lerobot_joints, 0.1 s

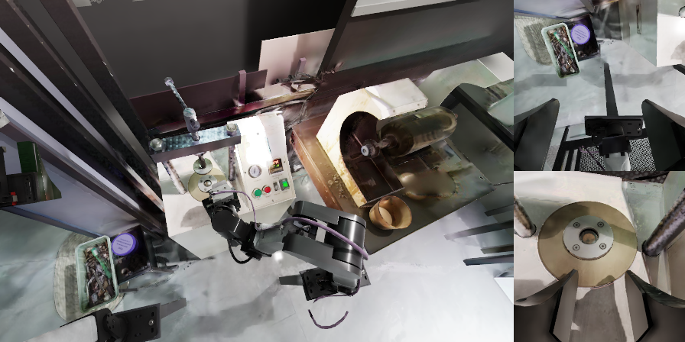R joints 59 117 42 53 43 11, 319 11 41, 94 24 -26, 26 -96 6, 50. L joints 12 86 109 -88 6 11, 270 356 311, 44 -1 -90, -1 -100 1, 87. Camera 52 -1 732, 43 -17 -89, -20 -98 10
{"right_j1.pos": 59.5, "right_j2.pos": 116.8, "right_j3.pos": 42.3, "right_j4.pos": 53.5, "right_j5.pos": 43.5, "right_j6.pos": 10.8, "right_grip.pos": 58, "left_j1.pos": 11.9, "left_j2.pos": 85.8, "left_j3.pos": 109.2, "left_j4.pos": -88.1, "left_j5.pos": 5.7, "left_j6.pos": 10.7, "left_grip.pos": 100}

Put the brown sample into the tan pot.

{"right_j1.pos": 59.0, "right_j2.pos": 120.0, "right_j3.pos": 46.4, "right_j4.pos": 58.9, "right_j5.pos": 42.5, "right_j6.pos": 9.1, "right_grip.pos": 58, "left_j1.pos": 11.9, "left_j2.pos": 85.8, "left_j3.pos": 109.2, "left_j4.pos": -88.1, "left_j5.pos": 5.7, "left_j6.pos": 10.7, "left_grip.pos": 100}
